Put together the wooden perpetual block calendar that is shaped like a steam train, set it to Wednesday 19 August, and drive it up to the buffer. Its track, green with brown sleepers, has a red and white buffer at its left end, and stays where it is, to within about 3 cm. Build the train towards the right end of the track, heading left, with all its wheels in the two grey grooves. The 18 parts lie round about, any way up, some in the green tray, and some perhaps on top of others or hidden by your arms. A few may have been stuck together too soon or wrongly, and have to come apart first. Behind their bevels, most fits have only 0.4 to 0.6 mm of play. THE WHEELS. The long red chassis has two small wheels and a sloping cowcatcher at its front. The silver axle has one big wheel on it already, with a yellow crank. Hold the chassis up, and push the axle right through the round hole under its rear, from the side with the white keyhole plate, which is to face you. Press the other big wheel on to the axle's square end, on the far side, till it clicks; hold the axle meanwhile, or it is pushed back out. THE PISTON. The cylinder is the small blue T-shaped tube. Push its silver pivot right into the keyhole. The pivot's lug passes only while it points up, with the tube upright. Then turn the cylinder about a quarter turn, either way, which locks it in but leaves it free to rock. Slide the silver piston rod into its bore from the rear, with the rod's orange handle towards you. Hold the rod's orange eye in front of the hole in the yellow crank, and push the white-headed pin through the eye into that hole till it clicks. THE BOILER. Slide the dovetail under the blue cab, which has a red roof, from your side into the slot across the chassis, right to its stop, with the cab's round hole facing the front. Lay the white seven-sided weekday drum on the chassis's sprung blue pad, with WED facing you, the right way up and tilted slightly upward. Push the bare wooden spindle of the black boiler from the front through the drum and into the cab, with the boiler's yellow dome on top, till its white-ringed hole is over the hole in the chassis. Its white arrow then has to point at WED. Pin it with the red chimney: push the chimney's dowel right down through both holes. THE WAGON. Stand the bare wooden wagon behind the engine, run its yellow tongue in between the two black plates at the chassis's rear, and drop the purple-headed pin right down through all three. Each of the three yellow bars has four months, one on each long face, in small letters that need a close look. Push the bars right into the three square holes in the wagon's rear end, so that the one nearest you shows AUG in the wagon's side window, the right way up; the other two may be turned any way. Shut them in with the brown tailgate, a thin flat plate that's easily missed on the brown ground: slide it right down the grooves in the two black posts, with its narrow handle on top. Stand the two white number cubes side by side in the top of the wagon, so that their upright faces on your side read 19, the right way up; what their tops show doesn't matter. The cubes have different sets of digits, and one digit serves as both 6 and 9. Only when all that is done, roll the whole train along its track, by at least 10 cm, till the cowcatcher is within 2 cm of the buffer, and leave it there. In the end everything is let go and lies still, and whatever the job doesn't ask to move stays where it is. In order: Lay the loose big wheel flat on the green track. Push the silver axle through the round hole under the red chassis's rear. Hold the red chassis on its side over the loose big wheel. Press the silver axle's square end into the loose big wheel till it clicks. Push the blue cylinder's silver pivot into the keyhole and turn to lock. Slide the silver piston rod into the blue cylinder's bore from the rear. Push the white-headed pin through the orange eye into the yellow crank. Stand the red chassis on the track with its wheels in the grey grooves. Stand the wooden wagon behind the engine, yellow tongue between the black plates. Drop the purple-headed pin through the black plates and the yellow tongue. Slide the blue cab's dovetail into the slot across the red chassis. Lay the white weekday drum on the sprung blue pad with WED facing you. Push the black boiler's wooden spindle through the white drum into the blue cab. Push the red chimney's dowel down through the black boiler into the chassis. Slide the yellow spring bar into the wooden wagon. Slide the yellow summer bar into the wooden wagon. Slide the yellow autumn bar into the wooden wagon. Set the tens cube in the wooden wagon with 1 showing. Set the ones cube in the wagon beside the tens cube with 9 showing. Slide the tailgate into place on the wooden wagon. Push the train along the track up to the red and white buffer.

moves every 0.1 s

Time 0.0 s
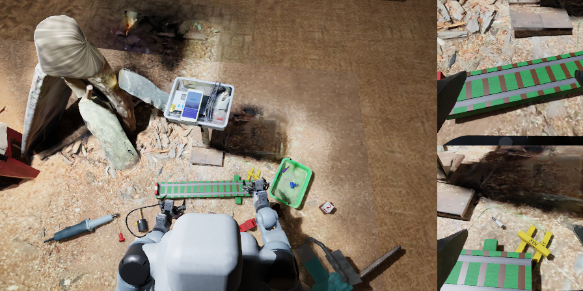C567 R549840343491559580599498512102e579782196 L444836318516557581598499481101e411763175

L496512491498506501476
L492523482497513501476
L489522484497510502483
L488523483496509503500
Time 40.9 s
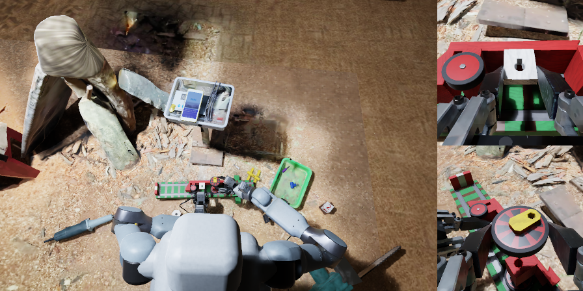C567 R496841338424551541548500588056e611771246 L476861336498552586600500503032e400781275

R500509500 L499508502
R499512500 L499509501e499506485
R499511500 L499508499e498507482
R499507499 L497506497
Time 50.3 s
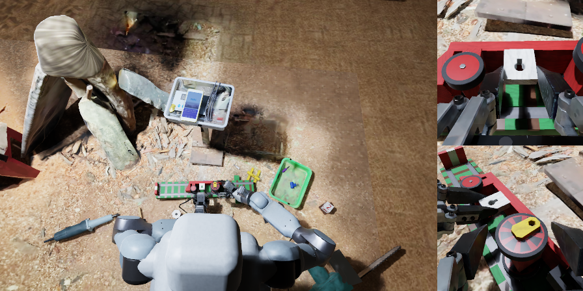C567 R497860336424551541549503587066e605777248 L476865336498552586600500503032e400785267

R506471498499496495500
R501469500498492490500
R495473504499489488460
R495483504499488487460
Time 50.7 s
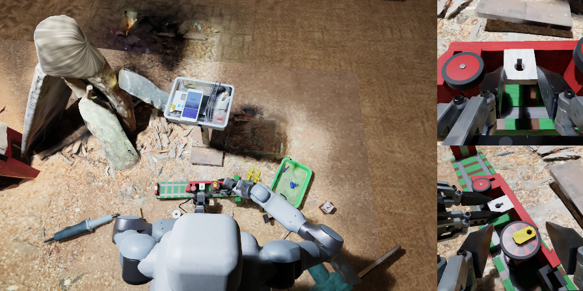C567 R498851336429564530538500592046e609771253 L476865336498552586600500503032e400785267

R496495503498488486460
R495498504498489486464
R495504504498489486475
R495508503497488487490
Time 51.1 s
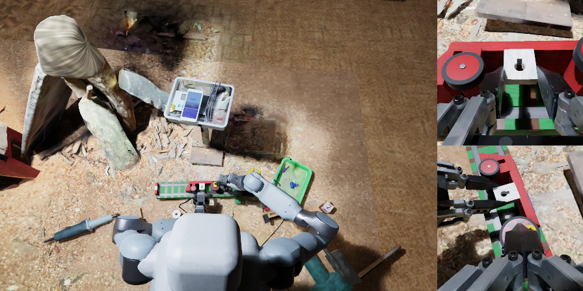C567 R496852336439578515522498598000e606770265 L476865336498552586600500503032e400785267

R497511503498492490500
R500511504499495493500
R501512500499496495500
R500509502499497496500
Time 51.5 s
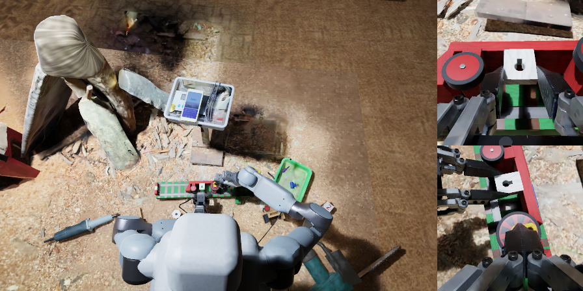C567 R496856337446584509514498599000e602769274 L476865336498552586600500503032e400785267

R500508501499498496500
R500508502499498496500
R500508501499498497500e495495513
R500506501500498497500e497494512
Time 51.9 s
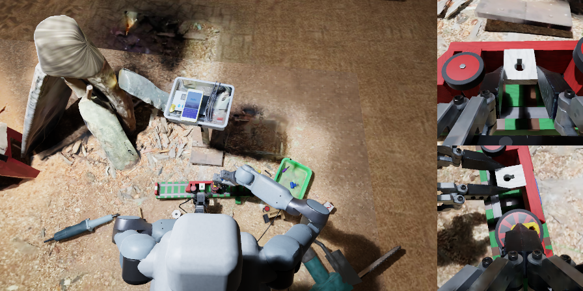C567 R496859337450586507511499599000e600769277 L476865336498552586600500503032e400785267

R501504501
hold
hold
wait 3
R500503501
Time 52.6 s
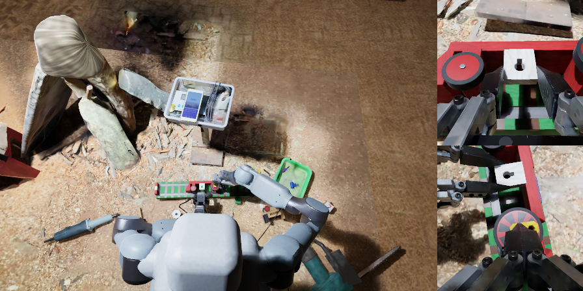C567 R496860337451587507510498599000e600768279 L476865336498552586600500503032e400785267

R500505501
R500507500
R500508499
R500508498
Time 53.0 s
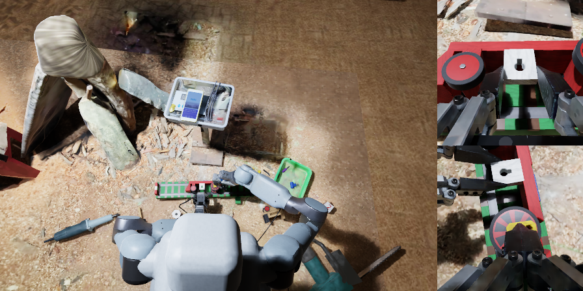C567 R496862338451587507510498599000e599769279 L476865336498552586600500503032e400785267

R500507497
R501506497
R502508495e501497502
R503510494e502497502
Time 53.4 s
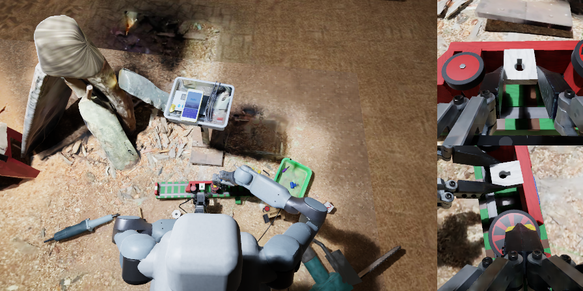C567 R495862338450586508510497599000e599769279 L476865336498552586600500503032e400785267

R505511493
R506512493
R500500500500500500500
hold
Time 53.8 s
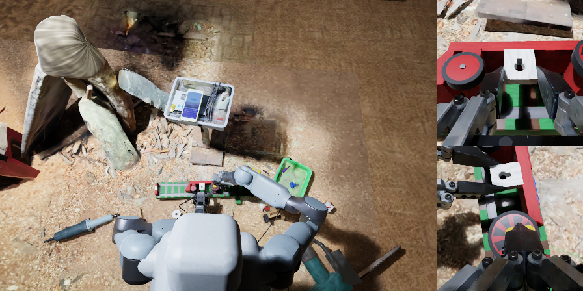C567 R494862339449586508510497599000e599768280 L476865336498552586600500503032e400785267

hold
R501502499
R501502499
R501498499
R501495499
R500492499
R500491500
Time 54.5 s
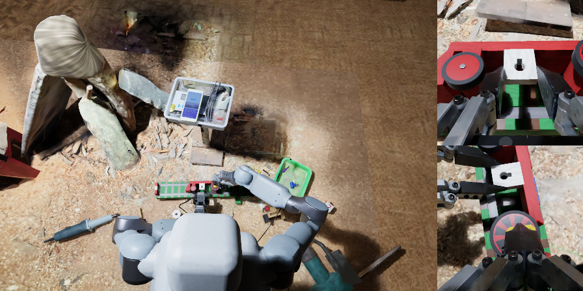C567 R495861338450586508510497599000e600767280 L476865336498552586600500503032e400785266

R500491501 Le499503490
R500491502 Le499503488
R500493502 L499500500500499500514
R500496501e502495504 L499500500500499500510
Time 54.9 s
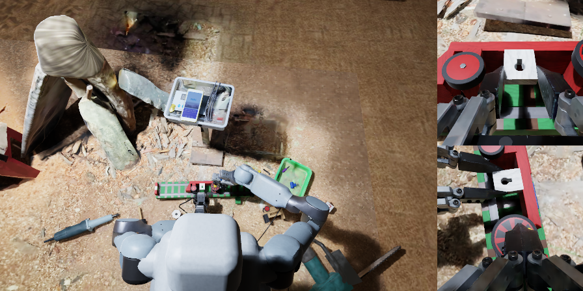C567 R495859338450586508510497599000e600767280 L476865336498552586600500503036e400786264

Re502495503 L499500500500500500508
hold
hold
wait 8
R515498501500499498540 L500494492
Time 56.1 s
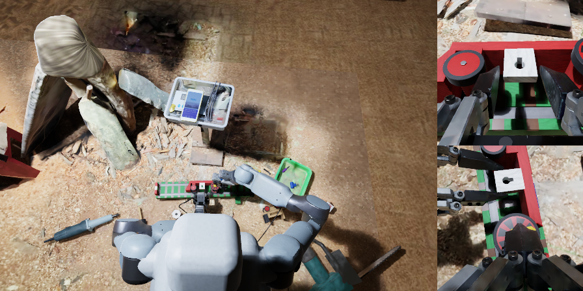C567 R495858338450586507509497600004e601765281 L476865336498551586600500503040e400786263

R529496502500499497540 L500487484
R530497504500499496540 L502489482
R528498502500499496532 L503489486e495502482
R531498501500498496520 L501486488e495502479
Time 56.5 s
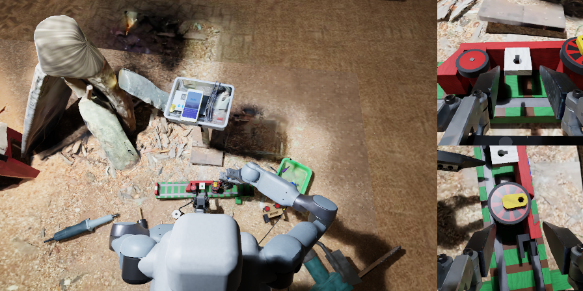C567 R507857339454589506508497600053e606760280 L476860330498551586600500502040e397786260

R538499502500498495510 L499484488
R525500502500499497500 L500489493
R524501502500499497500 L501495498
R531503501499499496500 Le501503485
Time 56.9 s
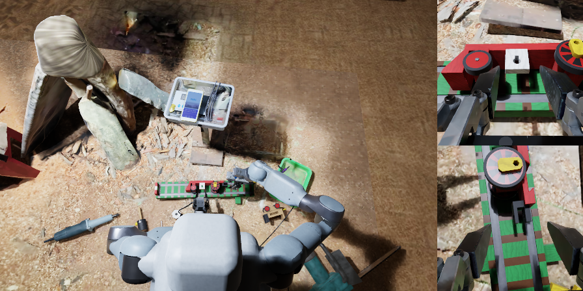C567 R519856340458591505506497600059e611756278 L477856328498551586600500502040e396785256

R539503504500499495500 Le501504482
R526502503500499497500 L498502499
R525503501500499497500 L501500500
R531505501500499496500
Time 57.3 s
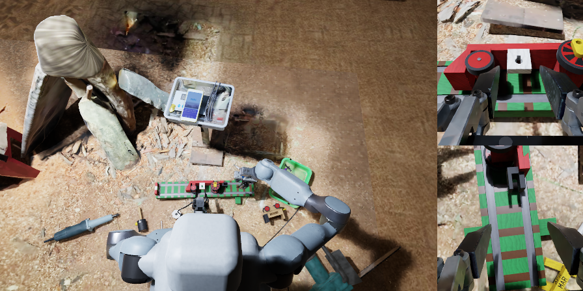C567 R530857340463593505504496600059e614752276 L476856328498552586600500502040e396786252

R540506503499499495500 Le502503489
R527504502499499496500e505490500 Le502503487
R526504503500500496500
R531506502500499496500
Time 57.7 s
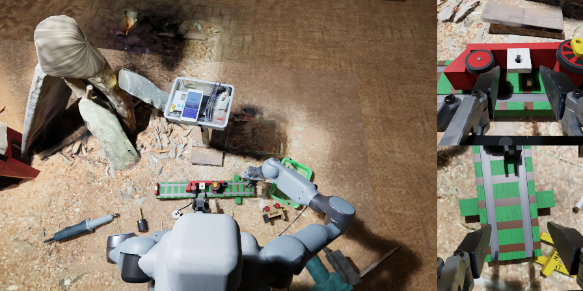C567 R542859341467594504502497600059e617748275 L476857328498552586600500502040e396787248

R540508502500499495500
R527505502500499497500 Le502502490
R525505501499499497500 Le502502488
R531506502499499496500 L498501499
